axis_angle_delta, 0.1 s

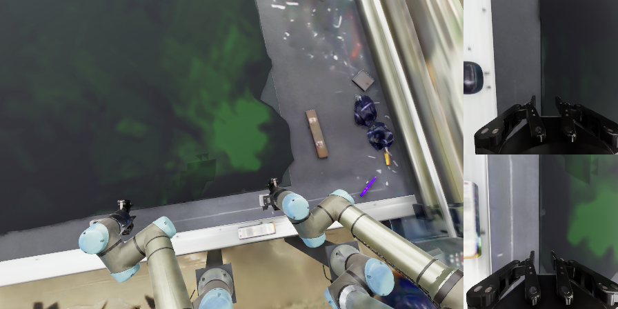R 373 6 64, 22 0 -98, 98 0 22, 39. L 373 619 63, 22 0 -97, 97 0 22, 49. Camera 372 266 1057, 19 -11 -98, -14 -99 8

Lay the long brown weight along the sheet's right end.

right position: 2.7 -3.4 4.0; rotation: -0.10 0.09 0.99 12.3; gripper: 5.0
left position: -0.6 0.0 5.6; gripper: 8.7
